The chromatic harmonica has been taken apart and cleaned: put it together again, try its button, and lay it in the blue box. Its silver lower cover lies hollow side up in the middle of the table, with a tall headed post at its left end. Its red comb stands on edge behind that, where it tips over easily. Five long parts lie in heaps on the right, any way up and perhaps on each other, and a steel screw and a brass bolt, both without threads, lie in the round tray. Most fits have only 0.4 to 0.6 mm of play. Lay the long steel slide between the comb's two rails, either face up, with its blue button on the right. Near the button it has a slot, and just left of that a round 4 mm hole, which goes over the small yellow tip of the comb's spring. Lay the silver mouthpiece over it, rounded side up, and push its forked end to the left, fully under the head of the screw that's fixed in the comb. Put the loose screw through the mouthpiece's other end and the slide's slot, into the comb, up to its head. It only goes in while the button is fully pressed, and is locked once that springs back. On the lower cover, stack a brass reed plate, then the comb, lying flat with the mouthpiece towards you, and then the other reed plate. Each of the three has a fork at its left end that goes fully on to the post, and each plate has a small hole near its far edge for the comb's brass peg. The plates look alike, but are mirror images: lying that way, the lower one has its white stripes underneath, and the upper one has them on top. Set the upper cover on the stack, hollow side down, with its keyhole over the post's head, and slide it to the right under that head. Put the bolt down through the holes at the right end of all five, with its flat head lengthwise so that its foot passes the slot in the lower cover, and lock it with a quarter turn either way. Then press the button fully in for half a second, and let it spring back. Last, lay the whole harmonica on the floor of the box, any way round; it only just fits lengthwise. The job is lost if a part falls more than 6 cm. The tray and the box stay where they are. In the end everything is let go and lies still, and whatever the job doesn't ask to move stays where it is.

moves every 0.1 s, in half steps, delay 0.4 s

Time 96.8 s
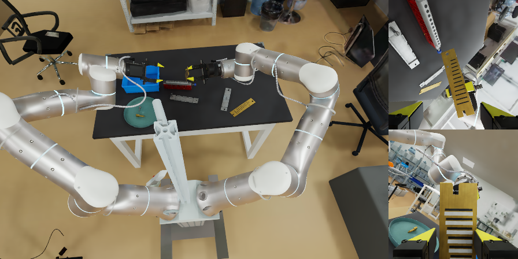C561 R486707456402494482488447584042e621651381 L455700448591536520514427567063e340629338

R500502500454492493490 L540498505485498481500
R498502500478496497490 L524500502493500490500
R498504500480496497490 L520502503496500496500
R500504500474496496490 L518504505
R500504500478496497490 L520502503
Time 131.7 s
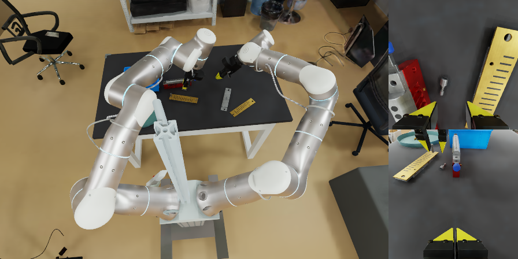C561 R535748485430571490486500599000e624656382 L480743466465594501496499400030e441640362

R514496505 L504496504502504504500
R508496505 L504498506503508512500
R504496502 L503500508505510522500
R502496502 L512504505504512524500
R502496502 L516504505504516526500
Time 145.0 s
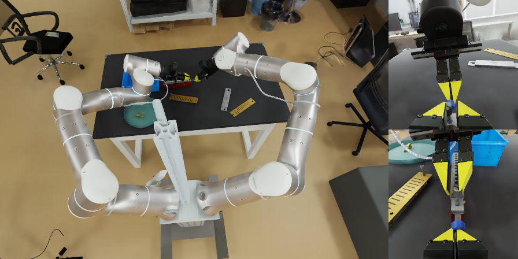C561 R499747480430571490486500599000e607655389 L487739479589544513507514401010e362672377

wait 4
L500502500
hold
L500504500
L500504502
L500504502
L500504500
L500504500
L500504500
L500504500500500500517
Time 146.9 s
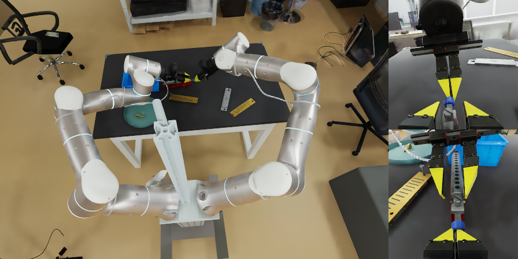C561 R499747480430571490486500599000e607655389 L487740479589545513507514401023e363673378

L494484498
L488470497
L482460499
L482456499
L490470499
L498484500
L504494498
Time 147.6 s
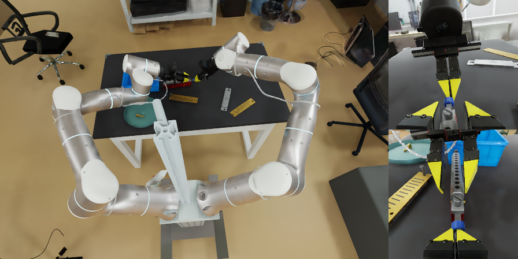C561 R499747480430571490486500599000e607655389 L486738479589545512507513401026e361671377

L504496498
L504496498
L504496498
L502496498
hold
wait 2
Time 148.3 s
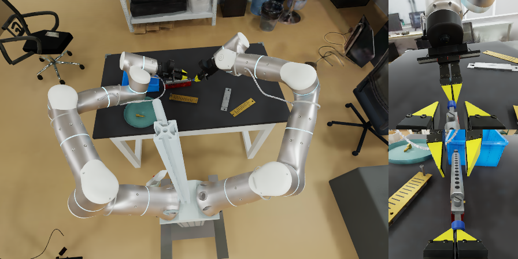C561 R499747480430571490486500599000e607655389 L484734479589545513507514401026e360668375

hold
R504500500 L478490497498498502500
R508500501 L456482493496498504500
R512500501 L443474484489494515500
R514500501 L437474478482490525500
R514498501 L444464464486494529500
R514498501 L445458458488494527500
R512500501 L452466465491494521500
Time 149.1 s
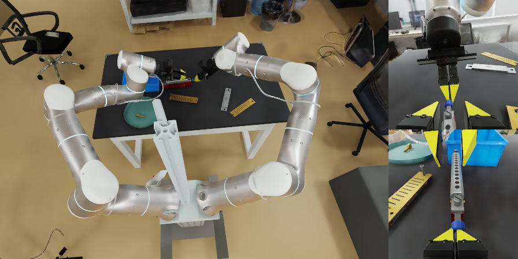C561 R499747480430571490486500599000e608655389 L480732477588547512508510401026e358663373

R506482500 L452468461493494520500
R502466500 L451468453491494519500
R498454502 L451466453491494519500
R478456501502500500540 L451462455491492519500
R460462497502500500540 L451462453491492519500
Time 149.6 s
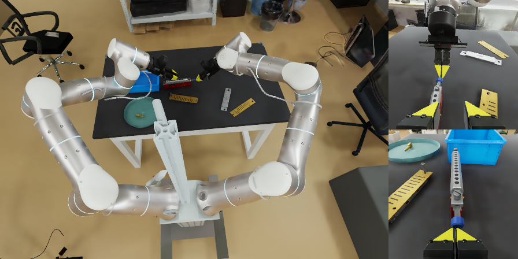C561 R502747480430571490486500599000e609654388 L468725468576564510515497401026e358642363

R450468495502498500531 L453464453493494518500
R441482490500498500512 L451462455493492520500
R433494488 L451464451491490521500
R437498488 L457464457495492520500
R445502488 L466470468497492516500
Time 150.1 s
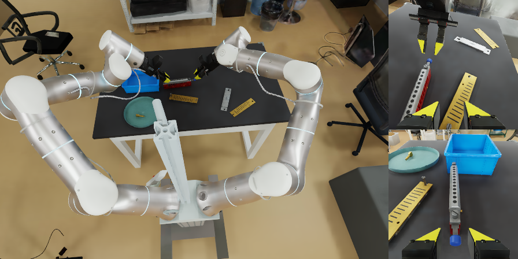C561 R498738481430571491487500599034e607651387 L458718456564576506522489403026e358626351

R454502493 L473478476495492514500
R462504494 L479484481495494512500
R468504494 L483486487497496510500
R476504496 L485488491499496508500
R480504499 L486492493499496508500
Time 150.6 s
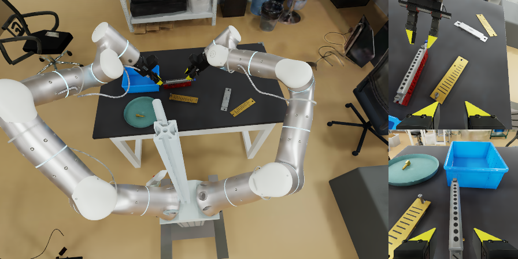C561 R484736478430571490486500599041e600650389 L449711445551586504532486406026e359616339

R486502499 L490494495498498506500
R492502497 L490494495497496508500e500498496
L488496497497494512500e504496496
R500504500 L492492495497494512500
R500504500 L494490498497494512500
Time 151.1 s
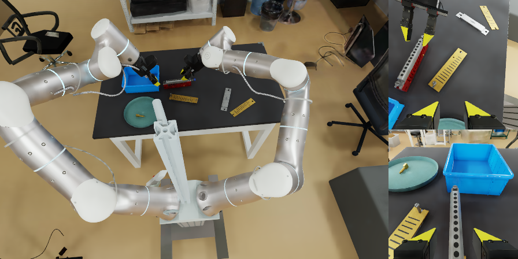C561 R477736477430571490486500599041e596651390 L446709441545589503536485408026e360612335

R500504500 L494494498495494510500
L496498500482456505500
L496500504470418502500
L496504502466408502500
L498504502466408500500
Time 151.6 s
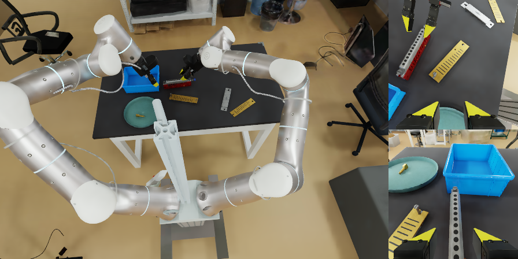C561 R477736477430571490486500599041e595650391 L444708439536593502543485411026e362611333

L498504502466408500500
L496504502466408502500
L496504502482450503500
L496504502498490504500
L498504502
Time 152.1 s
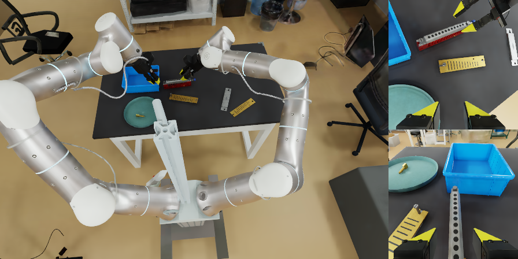C561 R477736477430571490486500599041e595651391 L444707439536593501590466473026e368608332

L496504502
L496504500
L496502500
hold
hold
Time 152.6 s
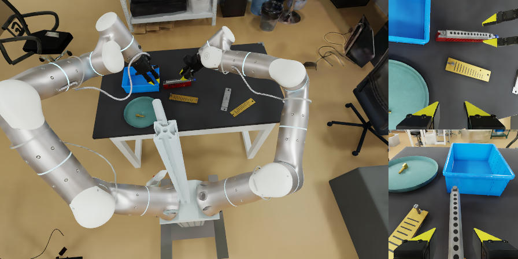C561 R477736477430571490486500599041e595651391 L444707439534594502594465506026e372606332

hold
R500512498
R500526498
R500536496
R502540494
R502536496
R502530498
R500524500
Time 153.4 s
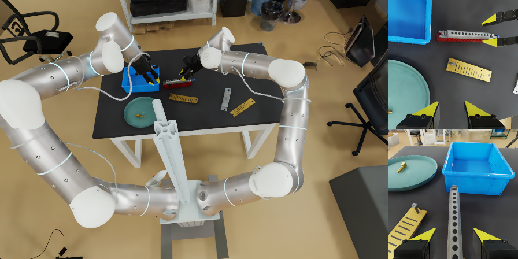C561 R476738478430571491486499599041e595651391 L443707439534594502594466506026e372606332

R502518500
R502508502500500500460
R504504502500500500460
R502502502500500500472
R502502500500500500481
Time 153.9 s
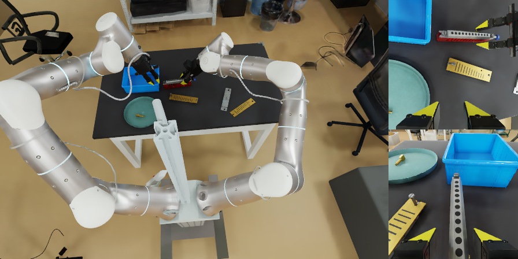C561 R476745477430571490486500599041e594654392 L443707439534594502594466506026e372606332

R502502500500500500481
R502502500500500500481
R502494500
R500488498
R500472498
R498454500
R498436502
R498426504
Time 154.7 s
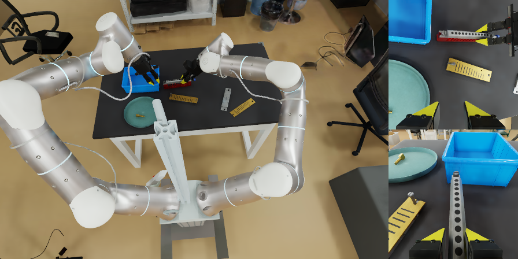C561 R476746477430571490486500599020e594654392 L443707439534594502594466506026e372606332

R496446504
R494468504
R496486502
R498490502
R498490502
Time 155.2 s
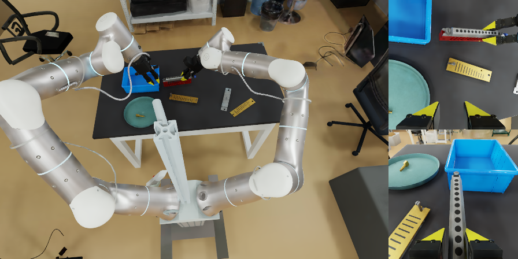C561 R477737476431572489486501599020e595651391 L443707439534594502594466506026e372606332

R498490502
R498490502
R498492502
hold
hold
hold
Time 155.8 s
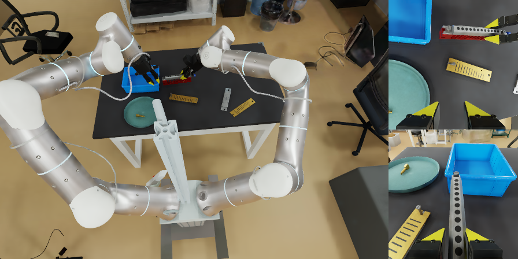C561 R476735477431571490486500599020e595650390 L443707439534594502594466506026e372606332

hold
R504500498516502505490 L504498502494486504540
R506498498531504510490 L510494505488472507540
R510502477534502508490 L521484515487470509540
R510506465532502506490 L529478520489470511525
R513496461532502506490 L538472527489470511513
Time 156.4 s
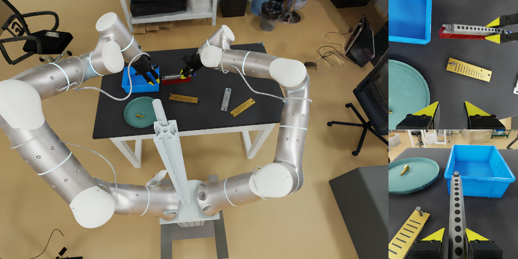C561 R476734478429570492486497599020e596649390 L443708439534594502594466509032e373605332

R513490457534502504490 L546470529489470511500
R515484455534504502490 L552466535491470511500
R515484449534502500490 L556464536493470514500
R517484449534502498490 L562462538493470514500
R519482451534504498490 L566462540493470514500
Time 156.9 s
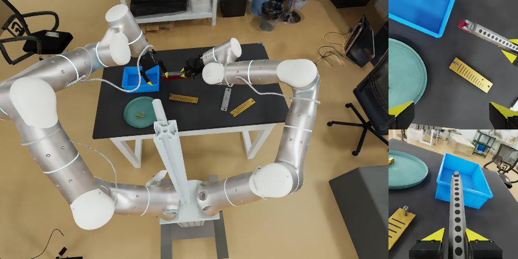C561 R478728477423562518494465593020e601644386 L449704441526596497589477540083e383604335

R519482449534506496490 L565464542495470514500
R517480449534508496490 L563466542495470514500
R515480451534506494490 L562470540495470514500
R511482451535506492490 L559472542497470514500
R513484455533508492490 L556478540497470514500
